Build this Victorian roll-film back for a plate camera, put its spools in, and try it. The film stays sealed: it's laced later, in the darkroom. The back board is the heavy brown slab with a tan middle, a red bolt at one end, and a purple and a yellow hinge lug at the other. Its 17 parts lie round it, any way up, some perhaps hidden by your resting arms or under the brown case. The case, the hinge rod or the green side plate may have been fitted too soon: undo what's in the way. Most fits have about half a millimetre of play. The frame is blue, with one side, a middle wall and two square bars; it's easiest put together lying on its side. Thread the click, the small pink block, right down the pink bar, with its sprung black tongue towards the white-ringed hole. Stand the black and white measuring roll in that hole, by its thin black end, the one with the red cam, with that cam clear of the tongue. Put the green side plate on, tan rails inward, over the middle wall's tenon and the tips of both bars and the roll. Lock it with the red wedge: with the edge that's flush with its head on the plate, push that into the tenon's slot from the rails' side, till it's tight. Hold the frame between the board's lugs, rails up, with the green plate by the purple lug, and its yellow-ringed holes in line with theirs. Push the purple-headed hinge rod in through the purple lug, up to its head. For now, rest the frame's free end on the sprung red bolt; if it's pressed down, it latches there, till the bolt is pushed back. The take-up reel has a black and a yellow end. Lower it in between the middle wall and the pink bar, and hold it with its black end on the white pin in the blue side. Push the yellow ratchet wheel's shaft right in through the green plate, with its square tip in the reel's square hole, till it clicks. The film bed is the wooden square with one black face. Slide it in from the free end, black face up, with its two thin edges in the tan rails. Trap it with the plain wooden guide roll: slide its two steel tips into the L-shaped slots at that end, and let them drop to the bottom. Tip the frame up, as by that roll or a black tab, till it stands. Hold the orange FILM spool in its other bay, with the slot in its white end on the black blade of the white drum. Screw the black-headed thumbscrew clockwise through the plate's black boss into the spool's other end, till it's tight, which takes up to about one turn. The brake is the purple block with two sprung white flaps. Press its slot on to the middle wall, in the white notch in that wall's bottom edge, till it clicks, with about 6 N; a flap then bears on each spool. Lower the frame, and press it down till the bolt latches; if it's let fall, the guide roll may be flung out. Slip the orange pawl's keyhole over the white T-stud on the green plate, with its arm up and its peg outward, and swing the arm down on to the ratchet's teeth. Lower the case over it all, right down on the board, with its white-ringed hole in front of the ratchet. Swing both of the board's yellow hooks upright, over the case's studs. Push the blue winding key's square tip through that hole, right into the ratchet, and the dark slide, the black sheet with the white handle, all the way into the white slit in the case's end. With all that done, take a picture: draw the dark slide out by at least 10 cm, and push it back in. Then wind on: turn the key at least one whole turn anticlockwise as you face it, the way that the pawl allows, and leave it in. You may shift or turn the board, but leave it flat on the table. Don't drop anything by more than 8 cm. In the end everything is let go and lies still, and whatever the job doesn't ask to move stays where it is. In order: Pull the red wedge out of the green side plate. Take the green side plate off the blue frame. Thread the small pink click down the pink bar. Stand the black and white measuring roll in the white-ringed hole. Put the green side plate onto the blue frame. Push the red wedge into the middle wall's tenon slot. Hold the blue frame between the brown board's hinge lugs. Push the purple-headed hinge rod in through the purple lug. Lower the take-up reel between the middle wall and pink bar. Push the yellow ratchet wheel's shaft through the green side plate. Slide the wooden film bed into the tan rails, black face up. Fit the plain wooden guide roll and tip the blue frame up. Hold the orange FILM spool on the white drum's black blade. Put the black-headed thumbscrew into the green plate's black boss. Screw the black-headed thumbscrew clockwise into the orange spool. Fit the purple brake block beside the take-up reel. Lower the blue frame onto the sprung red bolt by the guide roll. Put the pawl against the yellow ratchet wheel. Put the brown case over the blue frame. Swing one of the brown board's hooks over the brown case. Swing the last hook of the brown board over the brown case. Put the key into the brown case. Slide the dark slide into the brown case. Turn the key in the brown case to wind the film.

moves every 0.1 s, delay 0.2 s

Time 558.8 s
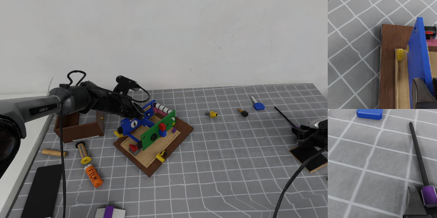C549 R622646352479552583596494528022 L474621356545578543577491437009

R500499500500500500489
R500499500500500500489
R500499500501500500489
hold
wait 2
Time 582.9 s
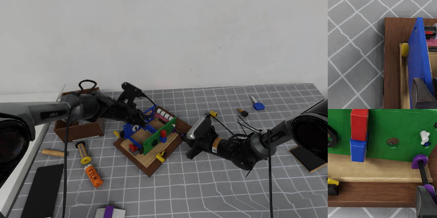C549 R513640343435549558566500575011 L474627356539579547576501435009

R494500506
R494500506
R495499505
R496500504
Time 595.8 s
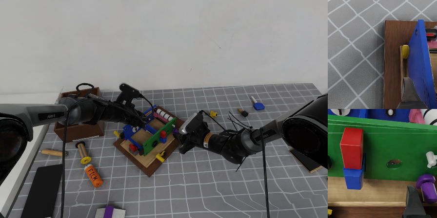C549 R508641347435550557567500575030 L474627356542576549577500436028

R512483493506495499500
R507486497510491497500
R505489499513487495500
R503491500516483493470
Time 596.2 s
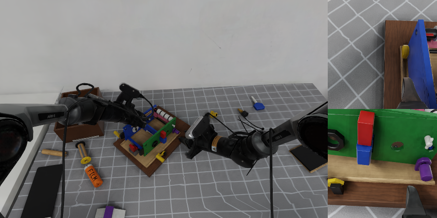C549 R512639343434551555563497578030 L474627356542576549577500436028

R501492501517482492470
R500493502517482492485
R499494503517482492500
R498495504516482492500
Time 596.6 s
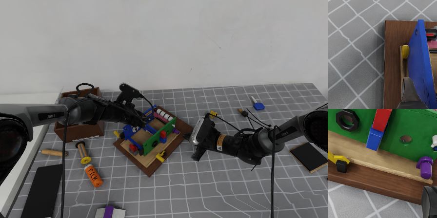C549 R514637342430550550547480586000 L474627356542576549577500436028

R498496504516482492500
R498497505516482492500
R499499505516482492500
R499499505516482492500
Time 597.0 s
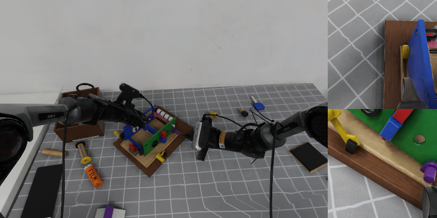C549 R513637343425550543526463589000 L474627356542576549577500436028

R499500505516482492500
R498501505516482492500
R497502505516482491500
R496503506514485492500
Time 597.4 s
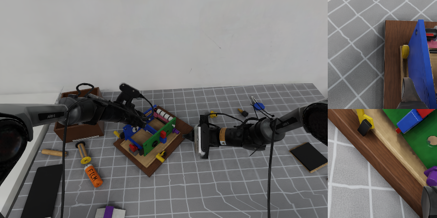C549 R512637343422551535504447585000 L474627356542576549577500436028

R496503506512487493500
R496504506510489494500
R497503506508492496500
R498502505505495497500
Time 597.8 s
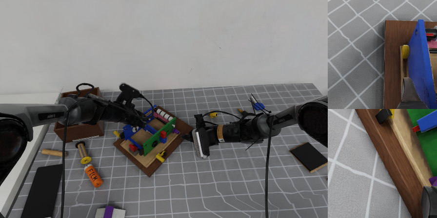C549 R509638344420553529484436575000 L474627356542576549577500436028

R499500504503498499500
R500499503
R500498503
R500498503
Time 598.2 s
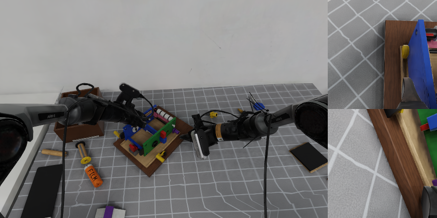C549 R508639344420554526478433571000 L474627356542576549577500436028

R500498503
R500498503
R500498503
R500499502
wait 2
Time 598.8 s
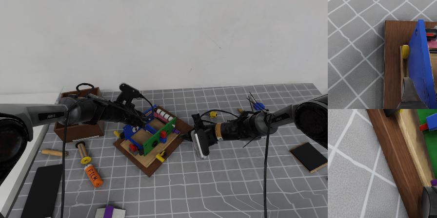C549 R508638345420554527478432570000 L474627356542576549577500436028

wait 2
R499499503
R498498506
R497498507
R498499507
R498501505
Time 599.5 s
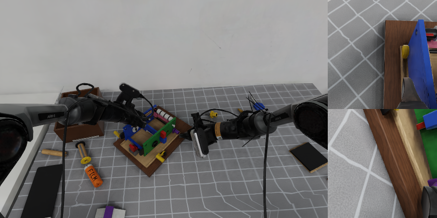C549 R508638346420553527478431569000 L474627356542576549577500436028

R498502503
R497503502
R495503502
R494503503
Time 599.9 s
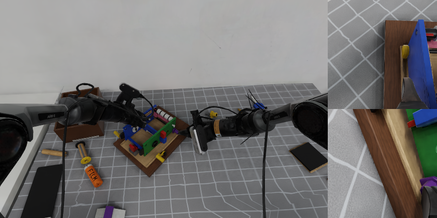C549 R507637348420553528479431569000 L474627356542576549577500436028

R494503503
R500500500500500500500
hold
hold
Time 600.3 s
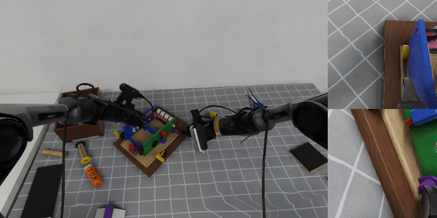C549 R507637349420553527479432570000 L474627356542576549577500436028

R498500499
R502498496500500500537 L497494495
R506495492500500500537 L493488490
R511485504502505499526 L486478484498498500512
R515474519504510497506 L481472479496496499512
R520478532506515495500 L475472476492492499506
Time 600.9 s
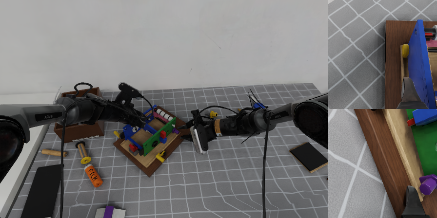C549 R508636348420553528478431569033 L473625355541576550577501436031

R523485538506518494500 L472474475490488498500
R520491533505515496500 L476482479490488498500
R522492533505515495500 L477488480490487498500
R525491534505517494500 L476491481489486499500
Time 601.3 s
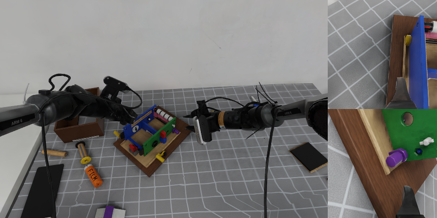C549 R514631357427555542485428568037 L465616350537579549582497443039

R522492530504515495500 L479493484491488499500
R526491529503516495500 L478495485491487499500
R529491530503517494500 L477496487491486499500
R526492525502515494500 L481496489492487499500
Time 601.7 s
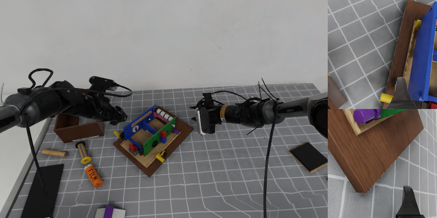C549 R521630367439557555491426566037 L457613345531584545589491456039

R529492524501516494500 L480498489491486499500
R533492523500518494500 L478498490491485498500
R527492518500514496500 L482498492493487499500
R531493516498516496500 L481499492492486499500
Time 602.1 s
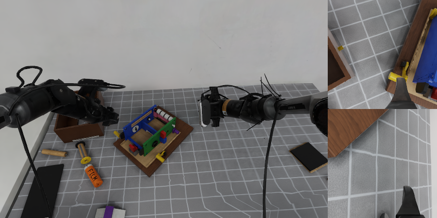C549 R530629375453559565498425566037 L450613342525588540595487471039

R535494516496518495500 L477500491491484499500
R539495513493521495500 L474502490489482499500
R541496508490521496500 L471503490489480499500
R536498500487520498500 L472505490488480499500
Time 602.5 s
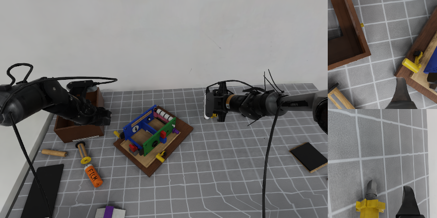C549 R541629380470564571506427568037 L443614339519592535598484488039

R531500495485518500500 L472509489487480499500
R523501489483516502500 L472513489487480498500
R516502485482514505500 L472516489487480498500
R507503481481512508500 L472521490487480499500
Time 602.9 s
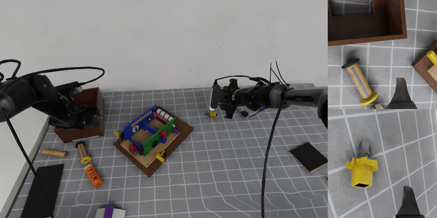C549 R553630381487575565520437575037 L434615336513595527598483512039

R501504479481510510500 L472524491487481499500
R495502480483507510500 L476527492489483499500
R492500483487504509500 L481525493491487499500
R492499486490502508500 L487522494493490500500
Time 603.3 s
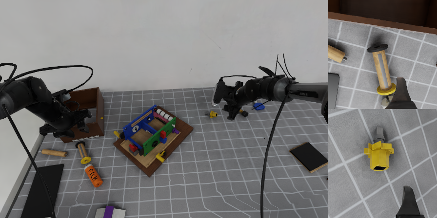C549 R557633375489586550535456583037 L424622333509598517592485535039

R493499489492501506500 L490519495495492500500
R494498492494501505500 L492515497497493500500
R494498492494501505500 L493513497497495500500
R493498492494500505500 L494513496497496500500
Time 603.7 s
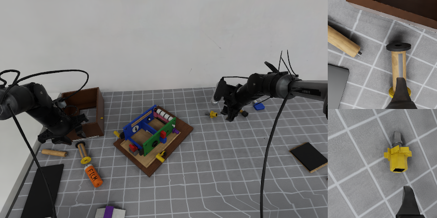C549 R554634371483590540541469586037 L420628332509599510588488547039

R493499492494500505500 L495512496497496500500
R492499492494500505500 L495512496498496500500
R492499492494500505500 L496511496498496500500
R493499491495500505500 L496511496498497500500
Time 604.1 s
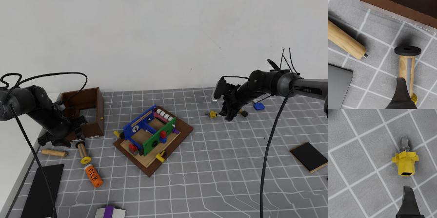C549 R552633369479591536544476587037 L418632331508599508586489550039

R495499493496500504500 L497509496
R497500495497500502500 L498506496
R499500496 L499504496
R499500497 L499504496
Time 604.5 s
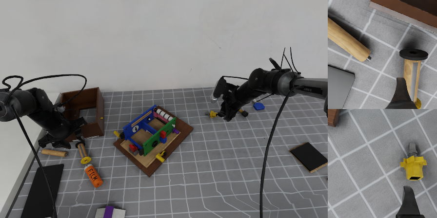C549 R551633368475591532545482587037 L417634331508599508584489553039

R499499498 L499504496
R499500498 L500504496
L500503497
L500502498
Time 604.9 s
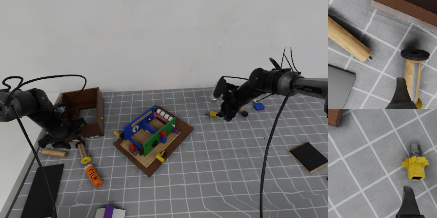C549 R550633367474591531545483587037 L417634331508599507584489553039

hold
hold
hold
hold
